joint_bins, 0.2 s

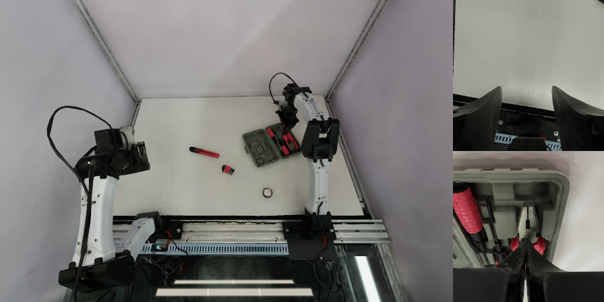R joints 4 140 125 -69 -3 -15, 471 -273 41, 13 5 -99, 33 -94 0, 0. L joints 11 53 62 -66 -2 -1, 196 345 208, 55 12 -82, 21 -98 0, 60. Camera -120 2 851, 51 2 -86, 0 -100 -3

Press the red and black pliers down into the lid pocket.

128 124 110 143 128 129 0 128 128 128 128 128 128 174
